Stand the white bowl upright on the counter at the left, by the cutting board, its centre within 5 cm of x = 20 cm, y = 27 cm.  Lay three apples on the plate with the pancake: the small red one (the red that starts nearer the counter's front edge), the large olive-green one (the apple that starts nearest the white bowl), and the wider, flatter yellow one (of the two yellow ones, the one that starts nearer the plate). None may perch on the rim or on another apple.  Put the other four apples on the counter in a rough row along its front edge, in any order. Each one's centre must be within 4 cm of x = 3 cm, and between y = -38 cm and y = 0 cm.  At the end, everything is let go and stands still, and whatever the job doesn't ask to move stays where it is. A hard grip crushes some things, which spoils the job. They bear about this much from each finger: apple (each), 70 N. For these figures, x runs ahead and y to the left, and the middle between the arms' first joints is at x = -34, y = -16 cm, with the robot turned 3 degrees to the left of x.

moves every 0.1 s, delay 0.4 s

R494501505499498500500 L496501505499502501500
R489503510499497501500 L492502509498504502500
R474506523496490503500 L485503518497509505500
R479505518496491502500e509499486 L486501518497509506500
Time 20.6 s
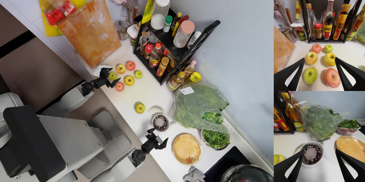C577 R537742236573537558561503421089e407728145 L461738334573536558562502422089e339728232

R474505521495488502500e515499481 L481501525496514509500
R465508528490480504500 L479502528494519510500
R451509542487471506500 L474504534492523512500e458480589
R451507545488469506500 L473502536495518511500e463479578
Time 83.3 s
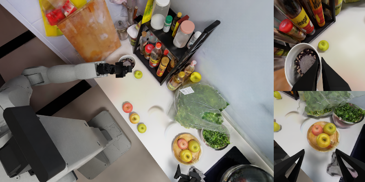C577 R569744185519571568596500474089e510628089 L481745343562575524504527404009e341715314

L490538512e497498501
L495528505e497495505
L496517504
L498505506
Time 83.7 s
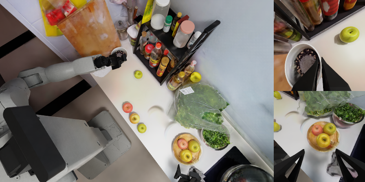C577 R569744185519571568596500474089e510628089 L470754363554576536522528407009e337715311

L498503503
L498502501
L498502501
L498503501
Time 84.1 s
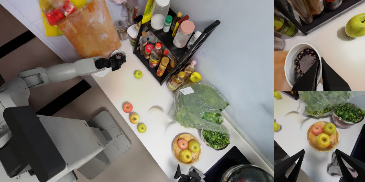C577 R569744185519571568596500474089e510628089 L468766365554577535524526407009e336715310

L498503501
L498502501
L499502501
L499502501
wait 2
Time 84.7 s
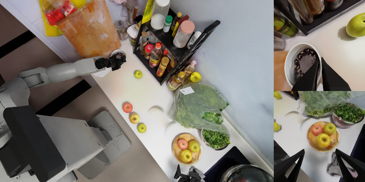C577 R569744185519571568596500474089e510628089 L468766365554576536524527407009e336715310

L500500499500500500524
L500500499500500500524
L500500499500500500520
hold
L497494497e494491508
L495488494e490488510
L494473487
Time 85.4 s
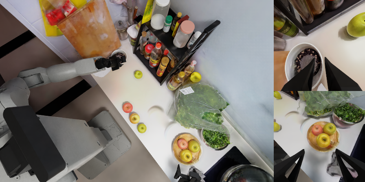C577 R569744185519571568596500474089e510628089 L468766366553576537524528407030e336715311

L493463481499501500500
L508469469494505496540
L522482463490508495540
L539494462486510492539e517499515
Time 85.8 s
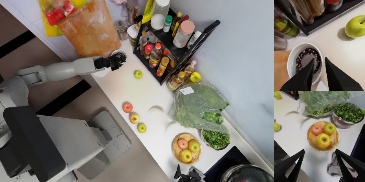C577 R569744185519571568596500474089e510628089 L467764365554576536524527407031e335712313

L553496463483512489520e528502518
L550498474487510490509
L541501489494504494500
L527507491497502497500
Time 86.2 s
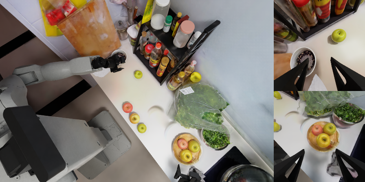C577 R569744185519571568596500474089e510628089 L471752353560576526519519404069e334711314

L517512489497502499500e513502505
L506508497e504497506
L499505503
L499498505
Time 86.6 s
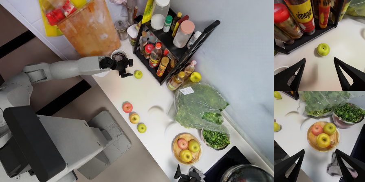C577 R569744185519571568596500474089e510628089 L489752344569571508509503400082e344713318

L500498502
hold
hold
L504507500
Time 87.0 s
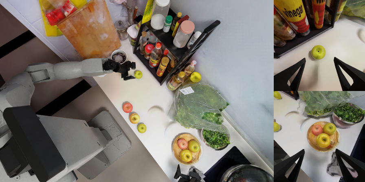C577 R569744185519571568596500474089e510628089 L491755341570572505507499400082e347713319

L508513501
L515526503
L521536501
L521535500
L518529499
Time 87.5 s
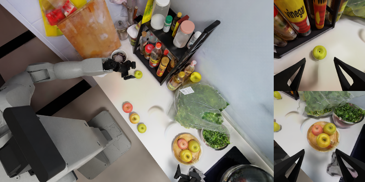C577 R569744185519571568596500474089e510628089 L492756342570572506508501400082e348714319

L513517500e513503501
L510510500e509500503
L505503501500499499460
L501501503500499499460
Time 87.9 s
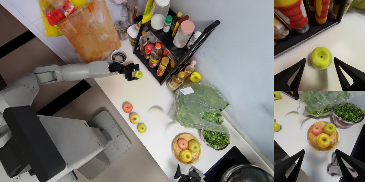C577 R569744185519571568596500474089e510628089 L498770343569572506508501400082e355717318

L500500500499500500460
L501499499500500500460
L501497499500500500460
L501495498499500500460
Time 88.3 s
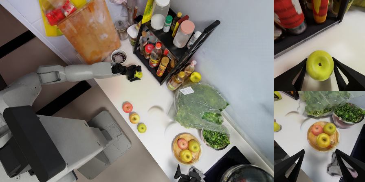C577 R569744185519571568596500474089e510628089 L501773343570572506508501400064e358718318

L500488500
L501480499e496492510
L501476500e495491511
L501476503
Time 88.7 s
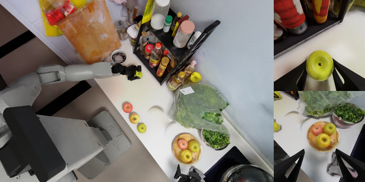C577 R569744185519571568596500474089e510628089 L501773343570572506508501400058e358718318

L501485503
L502493500
L501498499
L501498499
